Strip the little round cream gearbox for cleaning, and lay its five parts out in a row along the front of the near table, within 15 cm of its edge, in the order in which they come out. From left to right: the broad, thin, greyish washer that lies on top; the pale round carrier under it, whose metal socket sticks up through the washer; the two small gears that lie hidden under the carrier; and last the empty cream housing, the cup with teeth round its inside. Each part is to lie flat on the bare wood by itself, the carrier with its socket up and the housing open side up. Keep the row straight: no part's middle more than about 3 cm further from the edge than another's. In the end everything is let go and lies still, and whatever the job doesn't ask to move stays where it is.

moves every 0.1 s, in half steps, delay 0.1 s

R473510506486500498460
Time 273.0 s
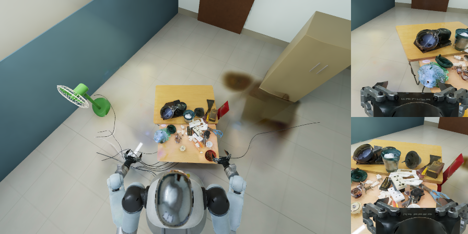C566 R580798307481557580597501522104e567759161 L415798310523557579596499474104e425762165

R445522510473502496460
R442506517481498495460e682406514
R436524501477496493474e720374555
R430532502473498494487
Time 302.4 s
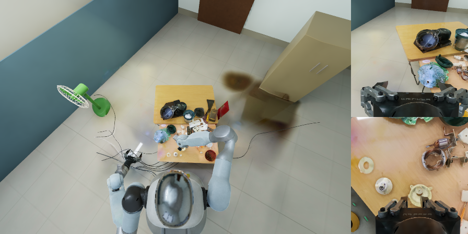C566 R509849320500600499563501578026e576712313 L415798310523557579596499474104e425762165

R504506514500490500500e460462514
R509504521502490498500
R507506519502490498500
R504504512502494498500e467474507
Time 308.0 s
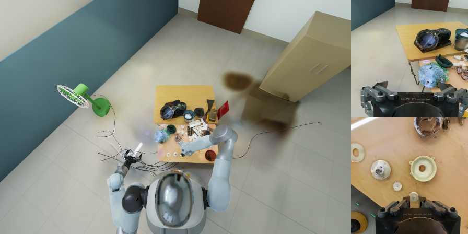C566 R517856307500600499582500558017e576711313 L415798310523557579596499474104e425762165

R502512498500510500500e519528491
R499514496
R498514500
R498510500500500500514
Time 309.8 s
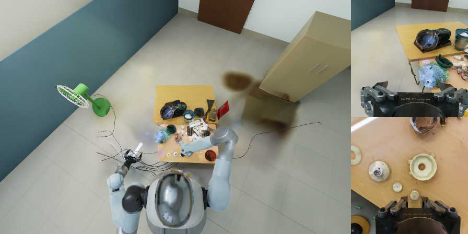C566 R517857307500600499585500553025e578714312 L415798310523557579596499474104e425762165

R493446523500530502540e534484487
R486458540500532502536
R479478548500526502517
R485490549502520500506
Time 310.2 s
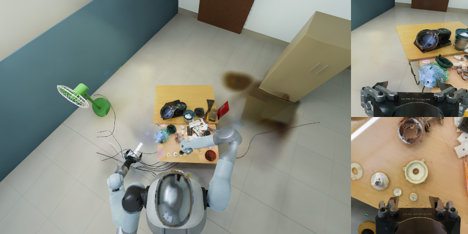C566 R515849311499600498593501536067e582712310 L415798310523557579596499474104e425762165

R490492540502516500500e507518495
R492498527502514500500e513528492
R493506519500514500500
R492506515498512500500
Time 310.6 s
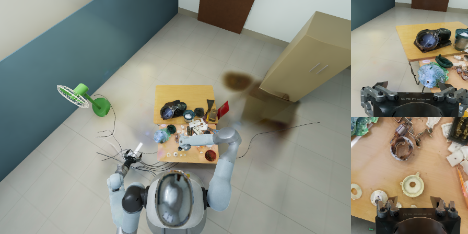C566 R513848318500600500597500526070e583715310 L415798310523557579596499474104e425762165

R494504515500510500500
R496504515500510500500e513528490
R496504511500510500500e516534488
R496504511500510502500
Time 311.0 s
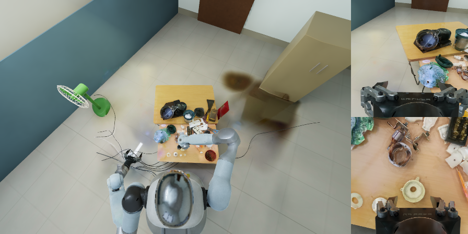C566 R512849321500600499598500518070e583718309 L415798310523557579596499474104e425762165

R496502511500508502500
R499502506
Re505512495
Re507510495
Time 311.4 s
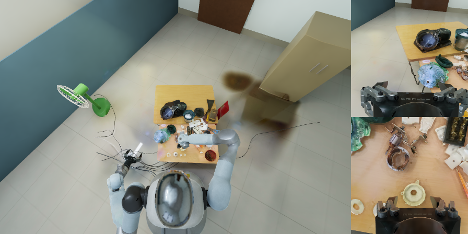C566 R511850323499600500599501514070e584721308 L415798310523557579596499474104e425762165

hold
hold
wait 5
R500514502
R503530504
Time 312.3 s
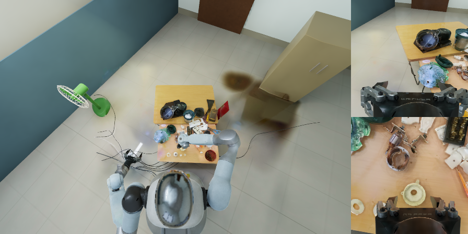C566 R511850323499600500599501514070e585723308 L415798310523557579596499474104e425762165

R502536498
R501532496e503540490
R500520498e506536489
R499514496
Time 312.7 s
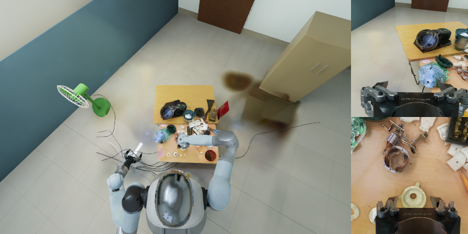C566 R512856323499600500599501514070e584727307 L415798310523557579596499474104e425762165

R498506500500500500494
R498502498500500500494
R498500498500500500488
R498500498500500500488
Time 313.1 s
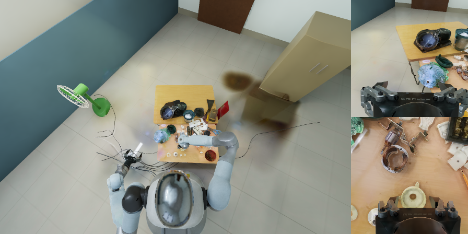C566 R512857323500600500599501514064e585729306 L415798310523557579596499474104e425762165

R498500498500500500488
R498500498500500500488
R498500498500500500488
R498500498500500500488
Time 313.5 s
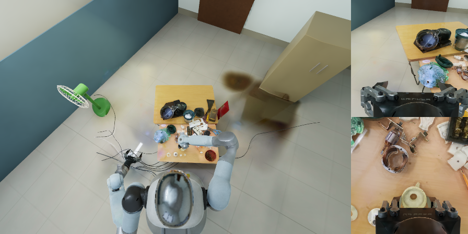C566 R512857323500600500599500514053e584729306 L415798310523557579596499474104e425762165

R498500498500500500494
R500500498498500500494
R500490498498500500494
R500478500500500500504
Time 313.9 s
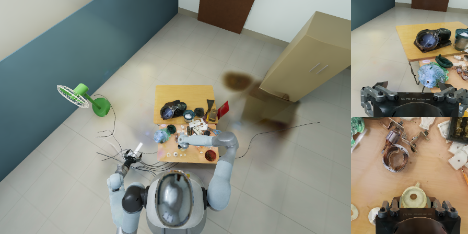C566 R512857323500600499599501514052e585729306 L415798310523557579596499474104e425762165

R501460504e521494491
R501448504e527494488
R498468502
R498488498
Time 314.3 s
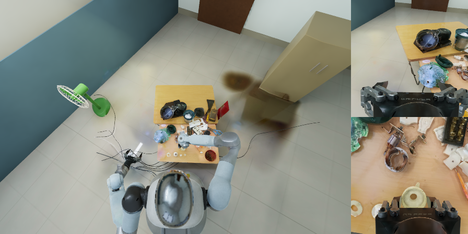C566 R512850323500600499599500514052e588728305 L415798310523557579596499474104e425762165

hold
hold
R501498504
R501498504
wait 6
R523498480
R547496463
R540498466
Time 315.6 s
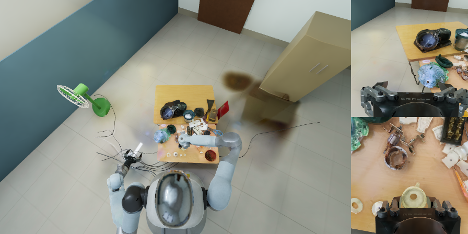C566 R515848321500600500599500514052e591728303 L415798310523557579596499474104e425762165

R535500463e542508470
R545502459e553508460
R557508447
R527504464
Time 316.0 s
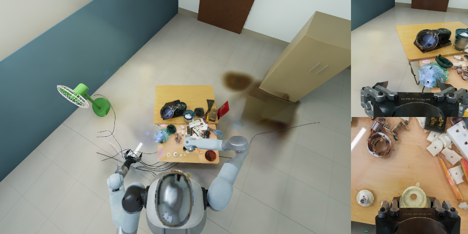C566 R524848315500600500599500514052e600727297 L415798310523557579596499474104e425762165

R520510471
R522516473
R530520467
R522516473
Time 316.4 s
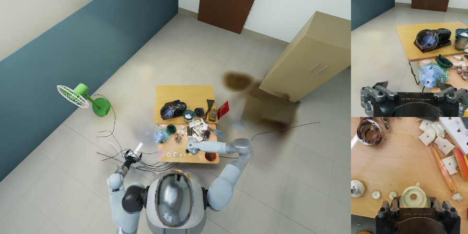C566 R530850310500600500599500514052e605727293 L415798310523557579596499474104e425762165

R512508482
R506512487
R503516490
R506520489e504518489
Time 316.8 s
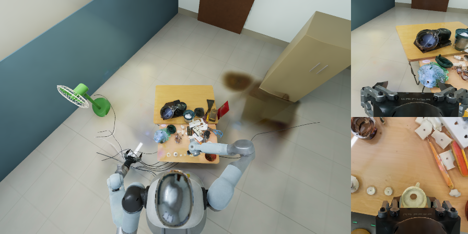C566 R532852308499600500599501514052e607728291 L415798310523557579596499474104e425762165

R507518491e504516489
R505516491
R501510494
R501510496
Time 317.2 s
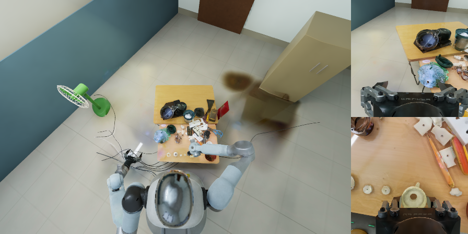C566 R533855307500600500599500514052e607730290 L415798310523557579596499474104e425762165

R501514496
R501512496500500500519
R499506494500500500519
R499504494500500500515
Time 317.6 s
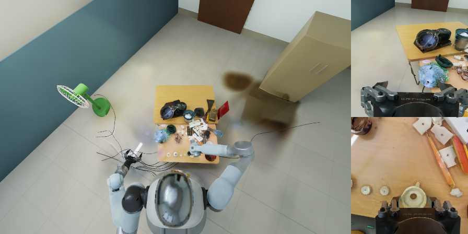C566 R533856307500600500599500514061e607731290 L415798310523557579596499474104e425762165

R499504494
R499502494
R499502494
R497502496
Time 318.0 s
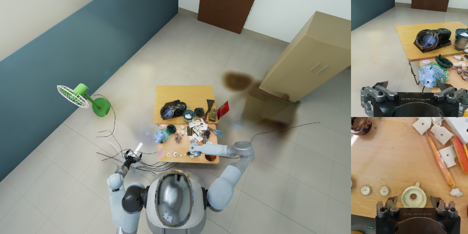C566 R533856307500600500599500514070e607731290 L415798310523557579596499474104e425762165

hold
hold
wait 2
R502492500
R502484500
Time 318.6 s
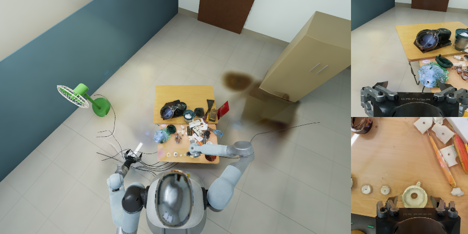C566 R533856306500600500599500514070e607730290 L415798310523557579596499474104e425762165

R500466500
R499452504
R507432505500498502534
R517418506500498502534
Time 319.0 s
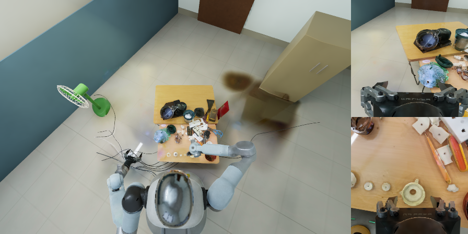C566 R534850306500600499599500514074e610727288 L415798310523557579596499474104e425762165

R535412505502500500525e550456452
R547412503502500502508e556456439
R531446502
R507478505
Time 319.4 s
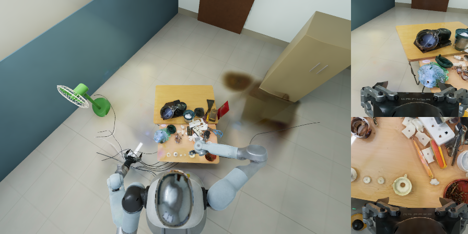C566 R542835306500600499599500514104e618719281 L415798310523557579596499474104e425762165

R496496501
R496496503
R496496503
R498496502
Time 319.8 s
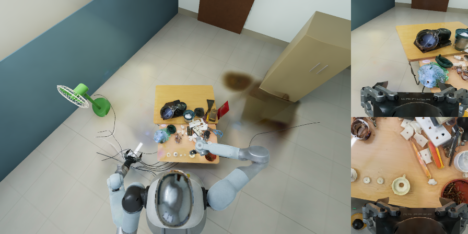C566 R542833306499600499599501514104e619718279 L415798310523557579596499474104e425762165

hold
hold
hold
hold
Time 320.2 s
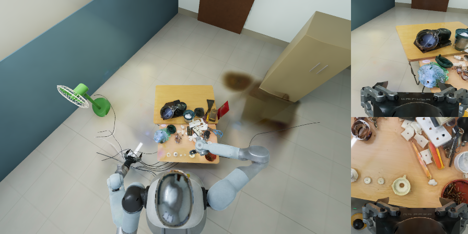C566 R542833306499600500599501514104e619718279 L415798310523557579596499474104e425762165

hold
hold
hold
hold
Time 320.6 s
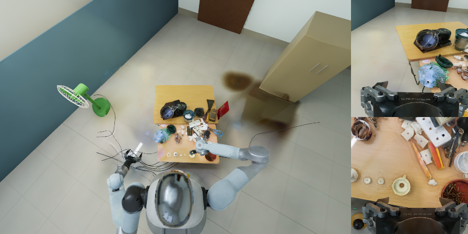C566 R542833306499600500599501514104e619718279 L415798310523557579596499474104e425762165

hold
hold
hold
hold
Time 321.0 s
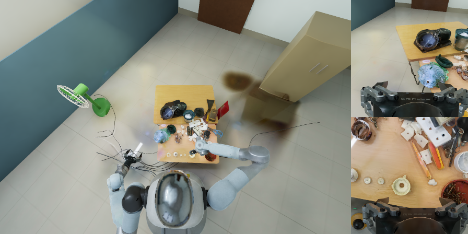C566 R542833306499600500599501514104e619718279 L415798310523557579596499474104e425762165

done
